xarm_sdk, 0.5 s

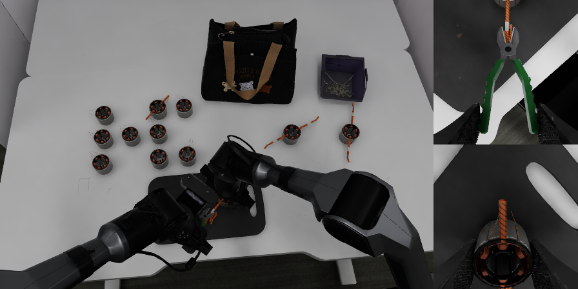R 277 23 34, 0 1 -100, -70 -72 -1, 46. L 177 116 130, 10 -9 -99, -69 -72 -1, 48. Camera -3 56 897, 44 -2 -90, -7 -100 -1
right.set_servo_cartesian([277.0, 23.1, 34.2, -179.3, 0.4, -44.2])
right.set_gripper_position(387)
left.set_servo_cartesian([176.9, 116.2, 130.1, -179.7, -7.5, -43.8])
left.set_gripper_position(406)

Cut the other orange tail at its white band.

right.set_servo_cartesian([276.9, 22.2, 30.3, -179.1, 0.1, -44.4])
right.set_gripper_position(7)
left.set_servo_cartesian([180.9, 113.0, 118.6, -179.8, -7.5, -43.9])
left.set_gripper_position(390)
